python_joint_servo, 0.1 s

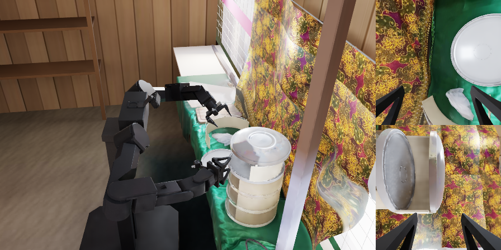R joints -35 91 46 -114 4 -13 -17, 521 -324 417, 75 66 4, -3 -2 100, 59. L joints 45 -52 -36 113 41 -39 -70, 563 227 272, 63 -22 -74, -77 -20 -60, 94. Torso joints 80. Base. Camera 340 -1464 1397, 1 83 -56, 100 -1 0
right.servo_j([-0.603, 1.592, 0.800, -1.996, 0.063, -0.225, -0.302])
right.gripper.move(0.059)
left.servo_j([0.785, -0.910, -0.620, 1.968, 0.717, -0.679, -1.221])
left.gripper.move(0.094)
torso.move(0.080)
base.move(0.000, 0.000, 0.000)

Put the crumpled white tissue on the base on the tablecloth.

right.gripper.move(0.060)
left.servo_j([0.758, -0.948, -0.605, 1.889, 0.849, -0.603, -1.301])
left.gripper.move(0.095)
base.move(0.000, 0.000, 0.001)
